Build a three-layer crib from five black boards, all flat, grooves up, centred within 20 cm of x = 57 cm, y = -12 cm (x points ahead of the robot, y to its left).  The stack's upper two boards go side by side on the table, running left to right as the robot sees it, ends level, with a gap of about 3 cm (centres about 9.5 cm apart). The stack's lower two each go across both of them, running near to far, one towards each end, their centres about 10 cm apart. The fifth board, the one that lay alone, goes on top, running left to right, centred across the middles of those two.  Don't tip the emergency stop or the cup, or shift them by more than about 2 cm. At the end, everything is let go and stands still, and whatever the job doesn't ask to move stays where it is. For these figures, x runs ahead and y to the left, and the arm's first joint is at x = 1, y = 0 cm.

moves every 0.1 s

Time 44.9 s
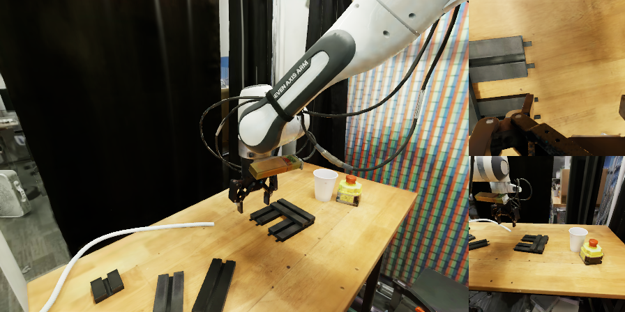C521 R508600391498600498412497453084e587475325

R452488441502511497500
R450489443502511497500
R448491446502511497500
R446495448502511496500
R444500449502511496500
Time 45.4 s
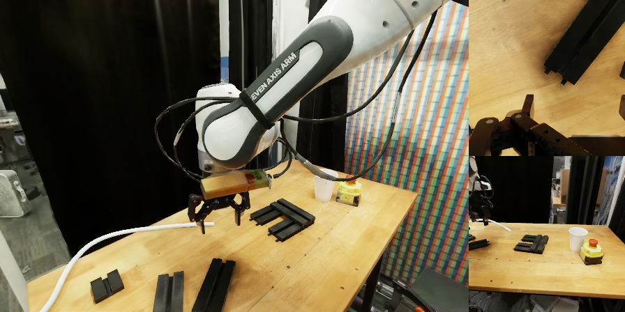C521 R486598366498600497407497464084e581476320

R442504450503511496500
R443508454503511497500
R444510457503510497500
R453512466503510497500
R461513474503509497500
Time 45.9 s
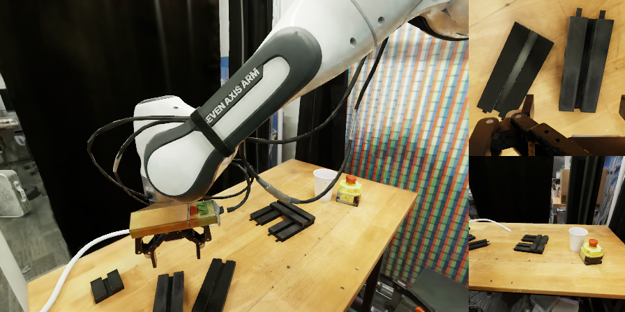C521 R464602345498600497403497474084e569482318

R474512487503508497500
R485510496503508497500
R494505504503506497500
R500500508503504497500
R503496509504502498500
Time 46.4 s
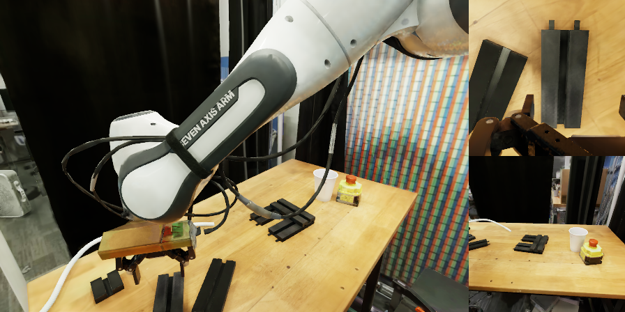C521 R458606340499600496402498480084e563487318

R504494509504502498500
R505494508504502498500
R505494508504502498500
R505495507503501498500
R504496504
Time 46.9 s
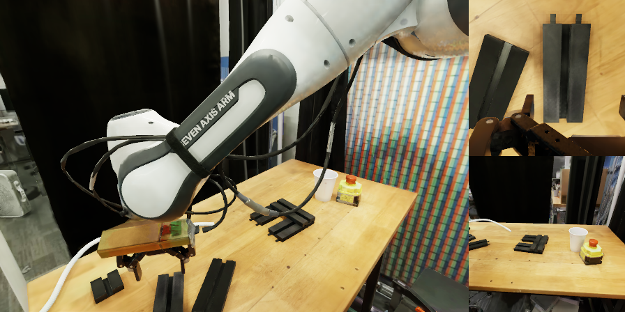C521 R458606342500600499402500482084e562487319

R504497502
R503497500
R502498499
R502498499
R502499499
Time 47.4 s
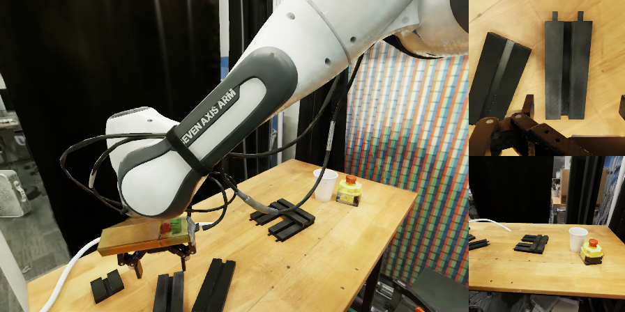C521 R458605343501600499402501482084e563487318

R502500499
R502501499
R502501499
R502501499
hold
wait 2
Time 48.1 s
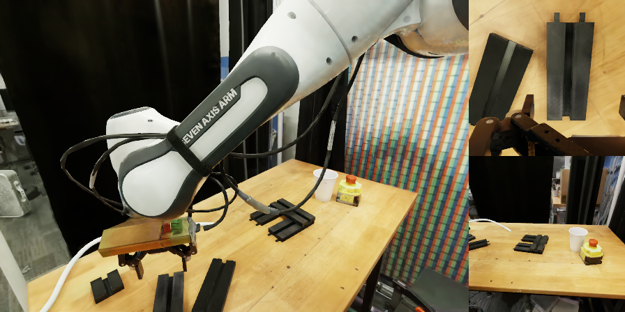C521 R459605342501600499402501482084e563486318

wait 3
R499511500
R499521500
R498536500
R494548501
R492551501
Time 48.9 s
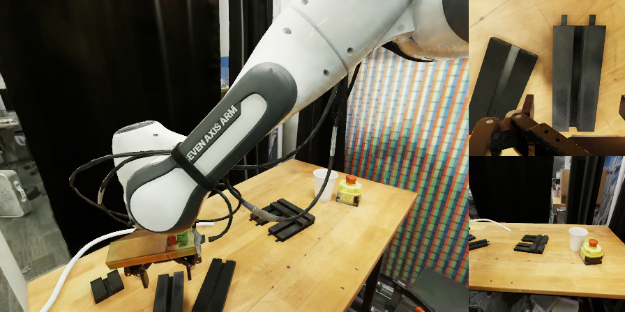C521 R461613342502600499402502482084e561488319

R491548502
R491537502
R490528502
R490519502
R490514502
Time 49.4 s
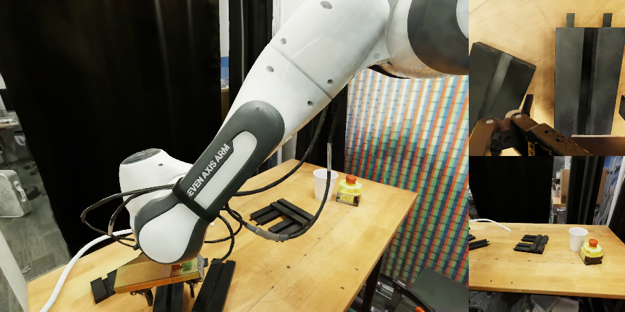C521 R461624342503600499402502482084e557493320

R490510503
R490508503
R490507503
R490507503
R490507502
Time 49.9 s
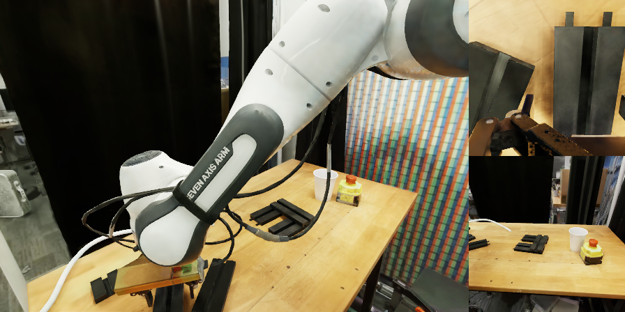C521 R461624342502600499402502482084e556493320

R491507502
R493505502
R495503501
R497500501
hold
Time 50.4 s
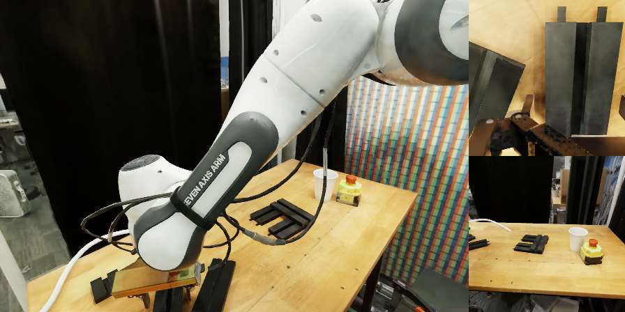C521 R459626342501600499402501482084e555495321

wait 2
R502499499
R502499499
R502499499
R502499499
R502499500
R502499500
R502499500
R502499500500501500460
R502499500500501500460
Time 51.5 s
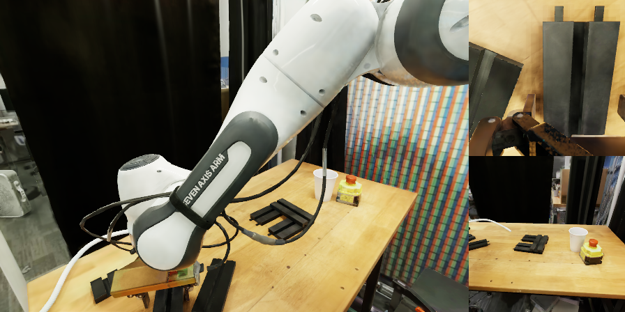C521 R458626342501600499402500482077e555495321

R502499500500500500460
R502499500500500500460
R502500500500500500460
R502500500500500500460
R502500500500500500460
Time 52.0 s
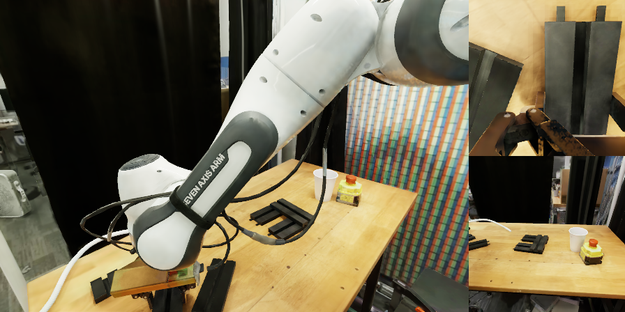C521 R458626342501600499402500482064e555495321

hold
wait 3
R501493499
R500487499
R502469502
R504453504
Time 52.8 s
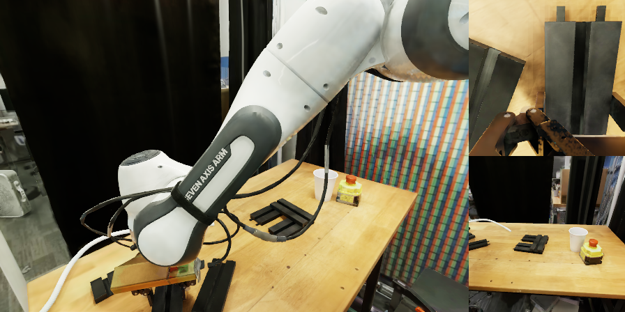C521 R458624343500600500402500482064e556494320

R520443518500497499490
R535439531499495499490
R551448545498493499490
R561458552497492499490
R565471554496491499490
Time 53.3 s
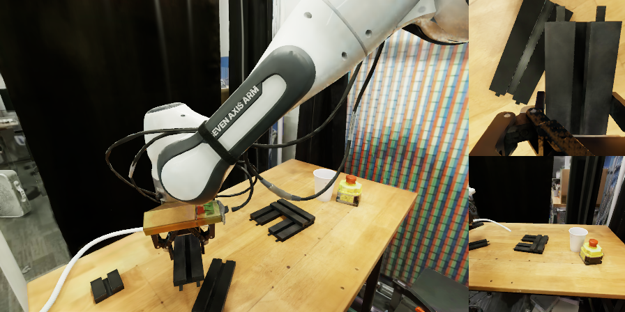C521 R471604359501600503403501477064e570482320

R565479552496490500490
R564487550496489500490
R562490550496488501490
R559495551497488501490
R556498552497488502490
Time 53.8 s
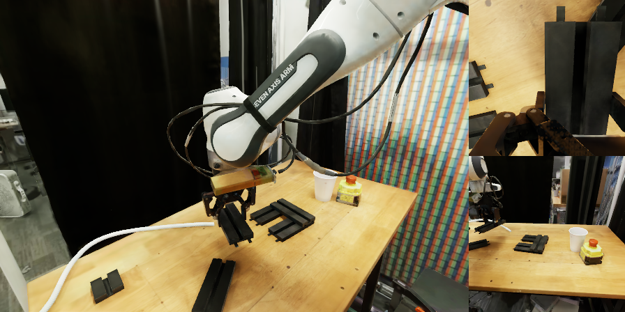C521 R495600380503600502406503466064e581476323

R554504553498488503490
R552508554498487504490
R547515552498488504490
R542520549498488504490
R529526540499489504490
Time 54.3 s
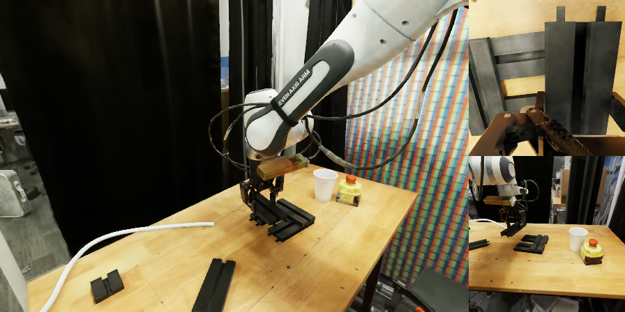C521 R521604403504600500412503453064e587476328

R518531532499490504490
R505530520499491503490
R496526512499492503490
R490516508499494503490
R489508507500496504490
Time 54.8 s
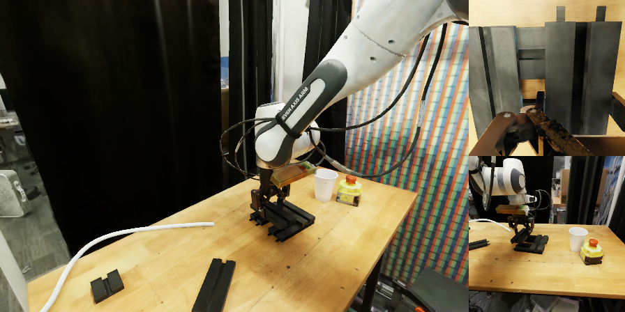C521 R526613407504600500416503446064e586478333

R489503507500497504490
R489501507500498504490
R489501506499498503490
R490501506499499503490
R490502506499499503490
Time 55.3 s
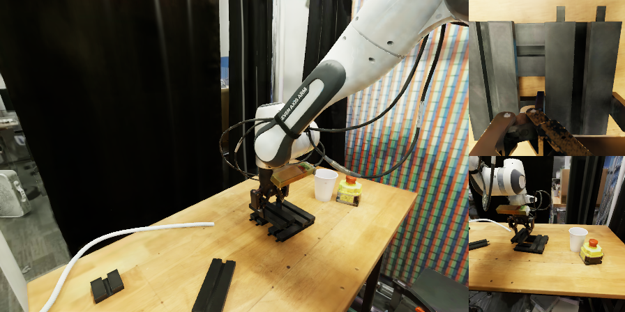C521 R526613408502600500417502444064e586479333

R492502506
R495502504
R497502503
R498501501
hold
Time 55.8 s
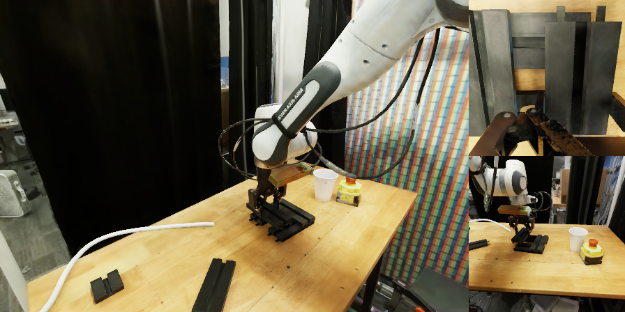C521 R524614409500600499417500443064e585480335

hold
R501499499
R501499499
R502499499
R501499499
R501499499
R501499499
R501499499
R501505499
R502512499
R502518499
R501523499
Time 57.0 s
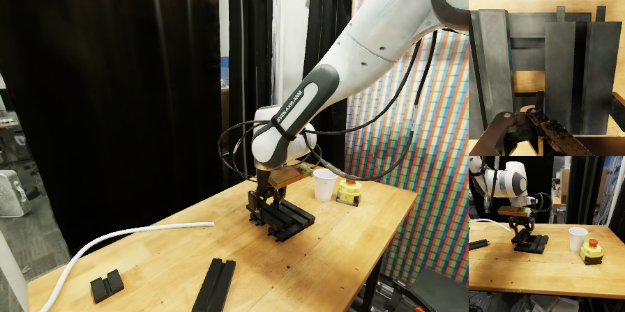C521 R523616409501600499418500443064e584481336

R501522500
R501519500
R500514500
R500511500
R500507501
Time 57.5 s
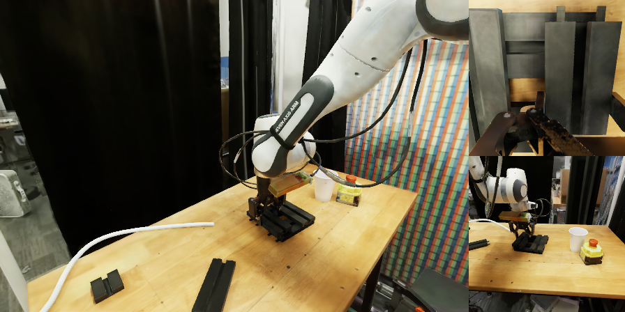C521 R524621409501600499418500443064e582483338

R500505501
R500503501
R500503501
R500503500
R500503500
R501502500
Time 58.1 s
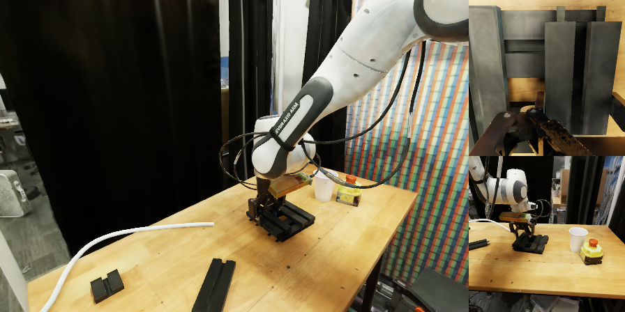C521 R523622409500600499418500443064e582483338

R501502499
R501501499
R501501499
R501501499
R501501499
R501501499
R501501499501500500520
R501501499501500500520
R501501499500500500520
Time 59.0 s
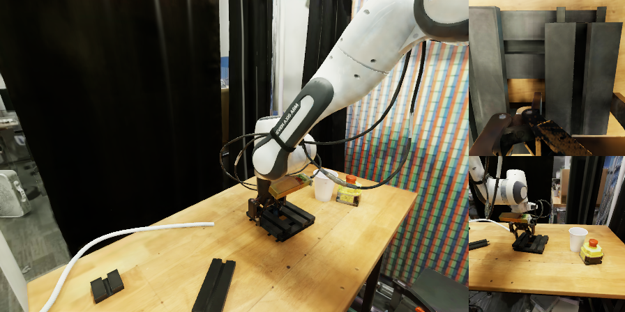C521 R524623409500600500417500443074e582483338

R501499499500500499514
R499492501500500499505
R498485502
R496469499
R495453496500501499500
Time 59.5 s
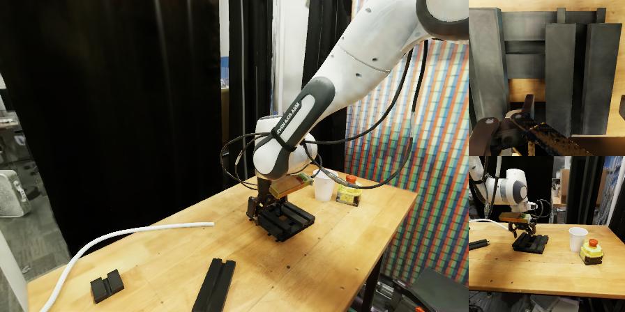C521 R523621409499600500417500444084e583482337

R484444477500506499500
R474441458499511498500
R465450440498516498500
R461462428498519498500
R461474424498521498500
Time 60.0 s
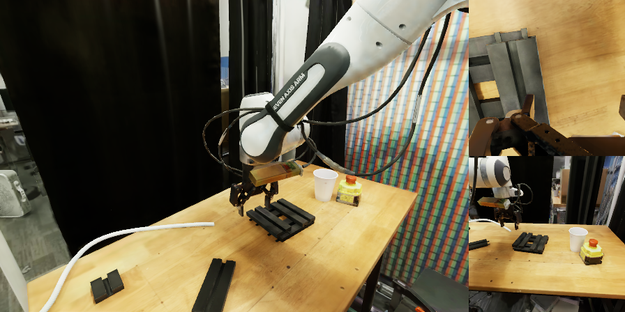C521 R510604394498600501409499458084e585476326

R463482425498523497500
R464488427499525497500
R464492429499526497500
R466495435499526497500
R469497440500525496500
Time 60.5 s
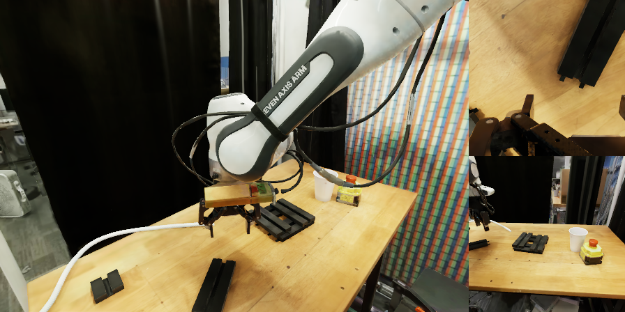C521 R494603369497600499401497485084e583474318

R475500452500524496500
R479503462500523496500
R486506477500520496500
R490507488501517496500
R494504497501511496500
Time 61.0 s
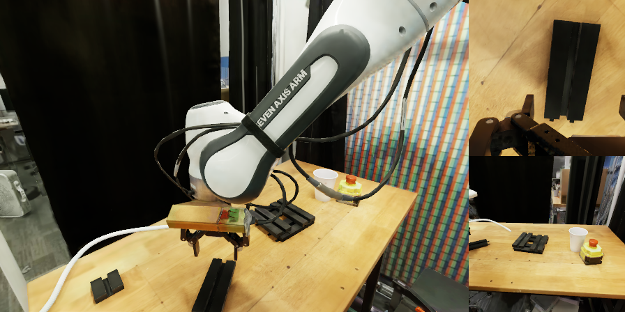C521 R486605352498600498401498514084e580475315

R495501502502506497500
R496498504502503497500
R497497504502501498500
R497497504
R497497504
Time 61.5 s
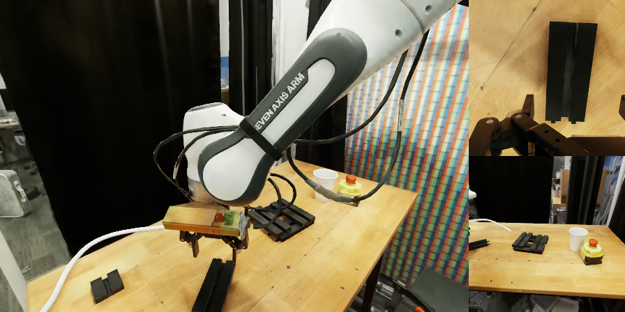C521 R485605352498600499402499518084e579476315

R498498503
hold
hold
hold
hold
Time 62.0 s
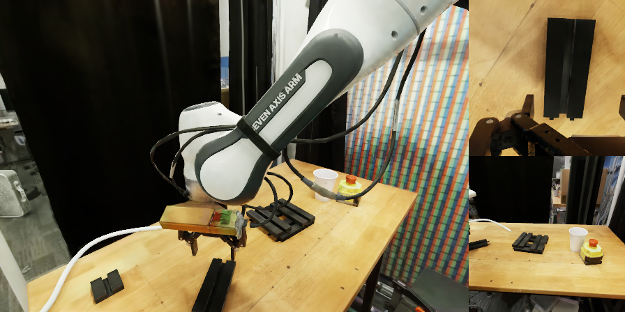C521 R485605353500600500402500518084e578476316

hold
hold
hold
R501510499500502500500
R501520499500503500500
R501535499500504500500
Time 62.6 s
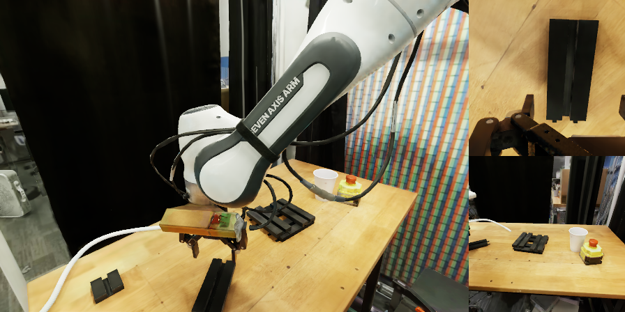C521 R486607353502600499402502520084e577477316

R499547499500504501500
R497547501500503502500
R498544502
R498533503
R497523504502501503500
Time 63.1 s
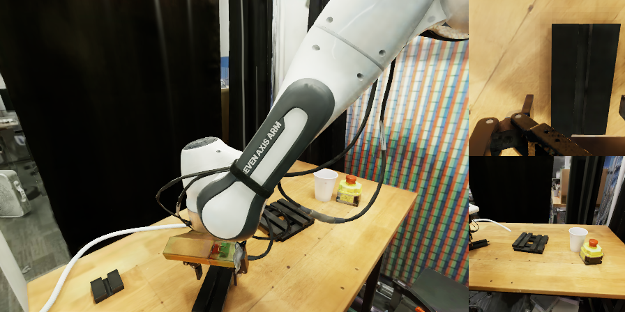C521 R486623351503600498403504523084e570482320

R496514504502500503500
R496509504502500503500
R496505504502500503500
R496503505502500503500
R496502505502501503500
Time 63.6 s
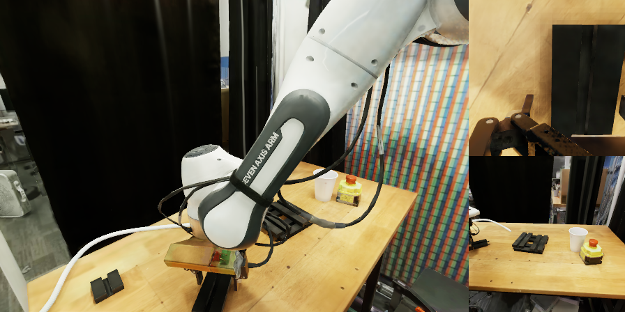C521 R486625351503600498403504523084e568483321

R496501505502501503500
R496501505502500503500
R496502505502500503500
R498502504
R500502502
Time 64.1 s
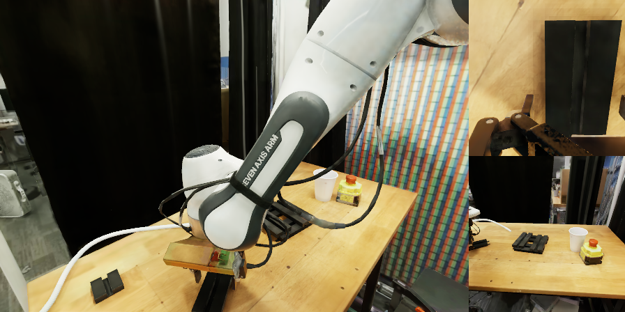C521 R485626352501600499403501523084e567484321

hold
R502500499
R503499499
R503499499
R502499499
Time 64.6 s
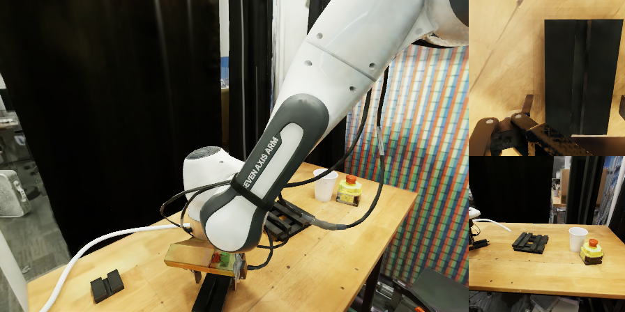C521 R485626353501600500403501523084e567484321

R502498500
R501498500
R501497500
R501497500
R501497500500500500460
R501498499500500500460
R501499499500500500460
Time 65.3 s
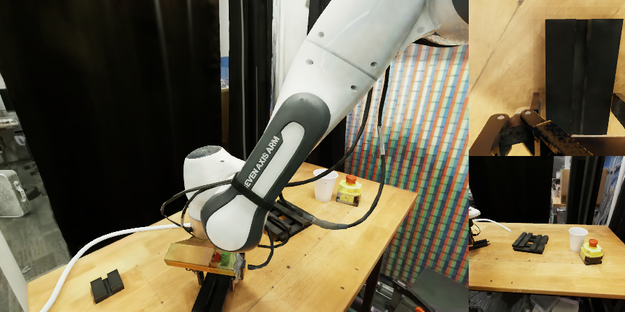C521 R485626353500600500403500523068e567484321

R501500499500500500460
R501500500500500500460
R500500500500500500460
R500500500500500500460
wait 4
R500494500
R500488500
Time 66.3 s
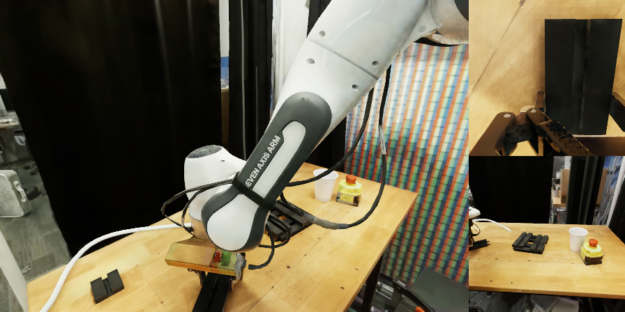C521 R485625353500600500403500523064e568483320

R502471502
R504455504499501499490
R518445518499505498490
R531439531498509498490
R544448546498513499490
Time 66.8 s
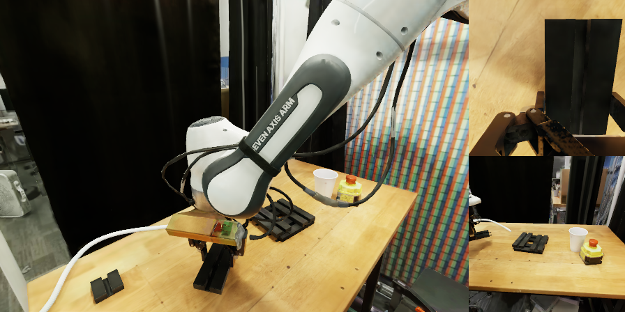C521 R488610360500600502404499528064e576478318

R552459553497516499490
R556473556496517500490
R556482556496518500490
R555490555495519500490
R553495555495519500490
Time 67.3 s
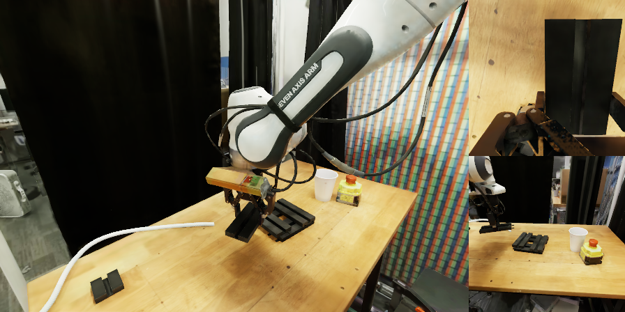C521 R507601383500600504412498548064e587473319

R551500556495520500490
R549504557495520501490
R545510554496519501490
R540516552496519501490
R528522544496518501490
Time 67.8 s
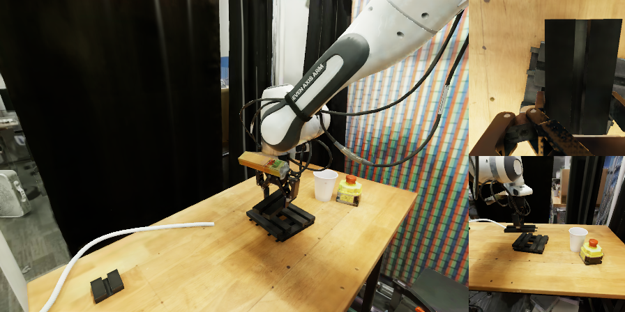C521 R529601404501600502428499569064e591473324

R517527538497517501490
R504526527498515501490
R496524519498514502490
R491517512499510502490
R490510510499506502490
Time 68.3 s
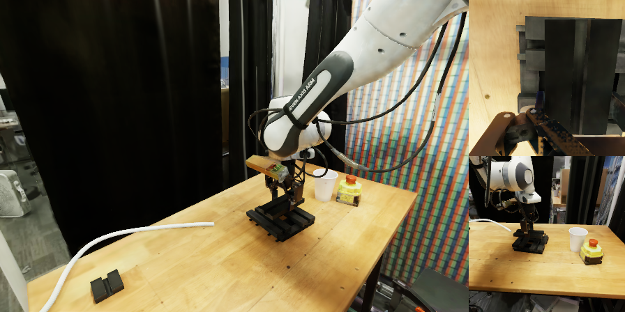C521 R536609412502600501441501581064e587476330

R491505509499504502490
R491503508499503502490
R491503507499502502490
R492503507498502502490
R493504506
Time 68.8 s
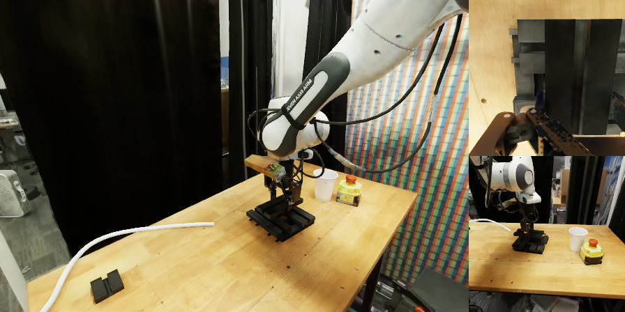C521 R534609414501600501444500583064e587477330

R495504505
R498503502
hold
R501499498
R501498497
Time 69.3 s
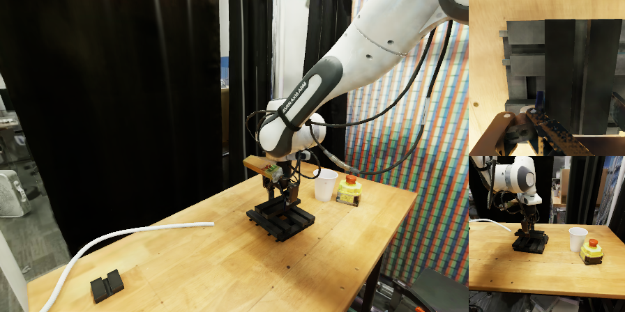C521 R533611415500600500444500583064e585478332

R501497497
R501497497
R501498497
R501498497
R501498498
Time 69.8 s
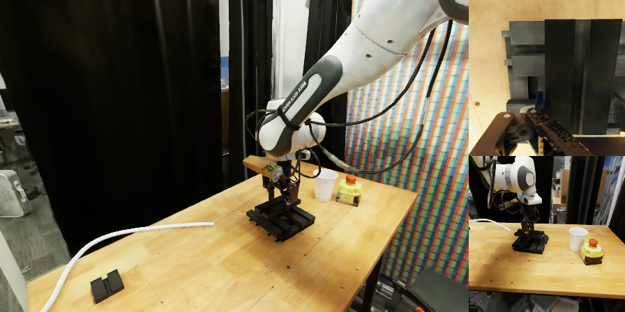C521 R533610415500600499443501582064e585478332

R501498498
R501498499
R501498499
R501499499
hold
R501507498
R501514498
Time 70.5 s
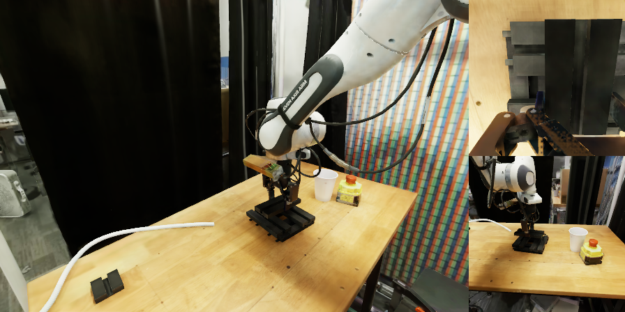C521 R533610415500600499444501583064e585478332

R501519499
R500523501
R499523504
R498522506
R497519507503499501490
